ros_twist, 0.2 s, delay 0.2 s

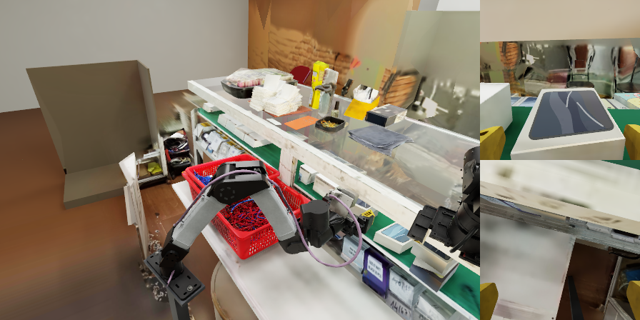R 278 -253 189, 47 2 -88, 2 -100 -1, 94. L 456 -13 64, 98 -15 13, -15 -99 -2, 85. Camera -244 -212 579, 62 61 -49, 70 -72 0

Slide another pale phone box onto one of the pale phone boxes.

right_twist: {linear: {x: 0.000, y: 0.000, z: 0.000}, angular: {x: 0.00, y: 0.00, z: 0.00}}
right_gripper: {position: 0.094}
left_twist: {linear: {x: -0.003, y: 0.000, z: -0.006}, angular: {x: -0.01, y: 0.02, z: 0.00}}
left_gripper: {position: 0.077}
